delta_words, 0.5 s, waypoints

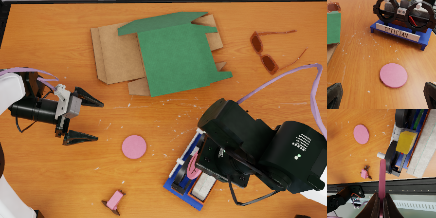R 69 626 152, -38 91 15, 84 41 -35, 6. L -183 742 288, 93 36 -8, -7 -4 -100, 88. Camera 850, -2 92 40, 100 2 0

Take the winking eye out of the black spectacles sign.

R left 66 down 22 away 50 tipaway 2 ccw 9 tipleft 7 close 6 L left 12 up 2 away 19 tipaway 2 ccw 4 tipright 1 open 5
